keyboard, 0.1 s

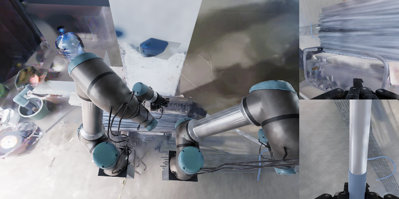R 800 1012 187, 28 94 -18, 53 0 85, 23. L 118 968 499, 55 83 10, -83 55 9, 0. Camera 999, 1 87 49, 100 -1 0

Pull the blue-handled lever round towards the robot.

R> a19 s21 e3 x1 L> s1
